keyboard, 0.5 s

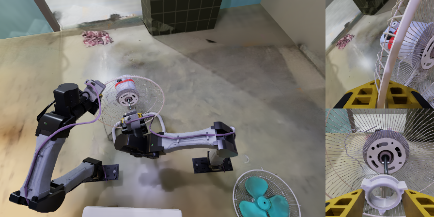R -147 676 335, -32 23 92, 95 0 32, 43. L -289 600 411, 18 52 84, 80 42 -43, 4. Camera 1088, -1 87 49, 100 1 0

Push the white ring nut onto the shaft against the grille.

R> x18 L> x4
